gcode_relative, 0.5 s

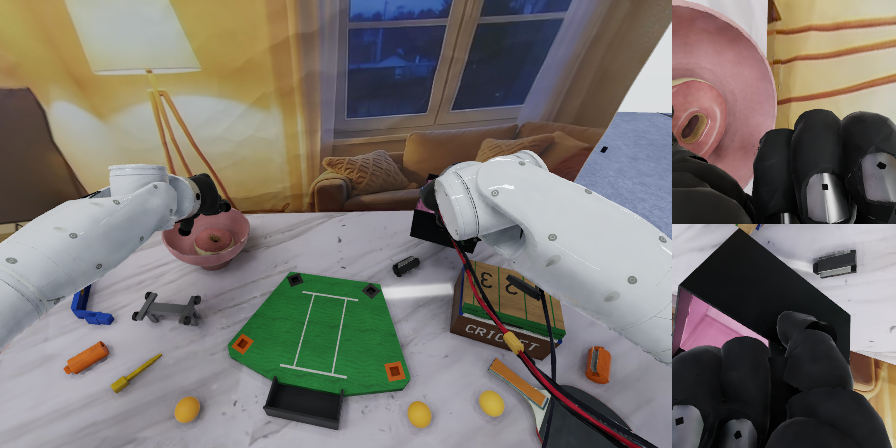R 587 -201 218, 5 -6 -100, -89 45 -7, 0, tips -45 -124 185, -36 -130 189, -50 -116 104, -25 -109 113, -14 -106 107. L 699 325 161, 32 56 -76, 87 -49 0, 85, tips -53 87 213, -40 192 218, -23 116 122, -2 110 119, 11 106 111. Camera 164 -9 619, 72 1 -69, 0 -100 -2

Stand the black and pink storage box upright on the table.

T1 G91 G1 X24.7 Y-52.4 Z2.6 A1.3 B0.5 C-9.1 S0.0
T2 G91 G1 X0.0 Y0.0 Z0.0 A0.0 B0.0 C0.0 S87.2
